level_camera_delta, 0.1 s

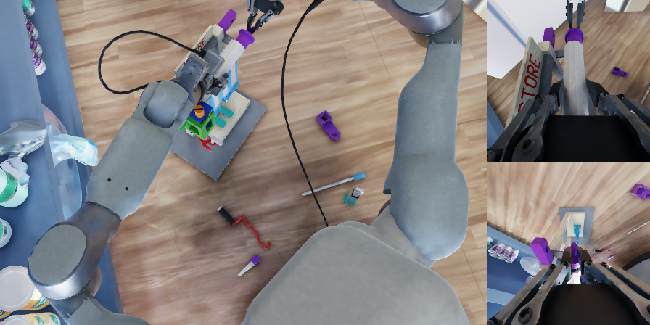R 18 1073 657, -33 91 -24, 81 15 -56, 12. L -62 1068 545, 30 72 63, 82 14 -55, 43. Camera 1433, 0 96 27, 100 0 0

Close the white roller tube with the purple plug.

R497496500500499502488 L500500500500500500457
